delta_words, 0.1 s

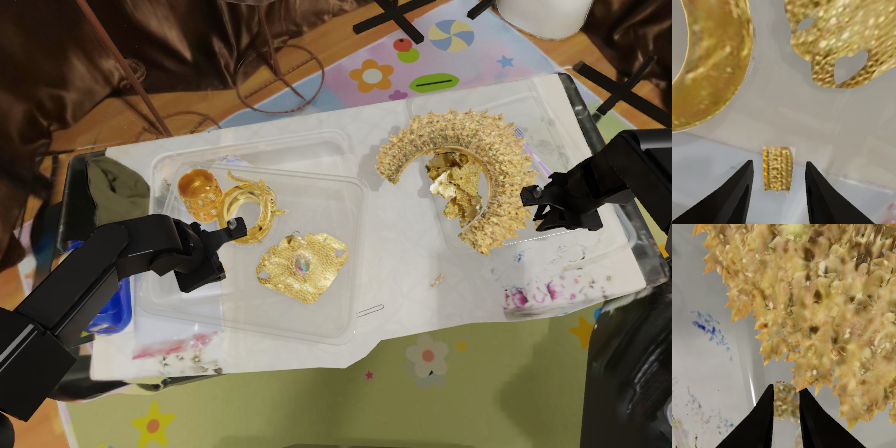R 332 716 332, -31 95 -2, -6 0 100, 17. L -261 702 253, 17 98 11, 44 3 -90, 36. Base. Camera 735, -6 90 43, 100 6 0

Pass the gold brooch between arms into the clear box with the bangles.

R left 2 up 31 away 2 tipaway 2 tipleft 5 close 14 L right 21 up 22 away 1 tipaway 5 cw 5 tipright 3 open 1 B500500500
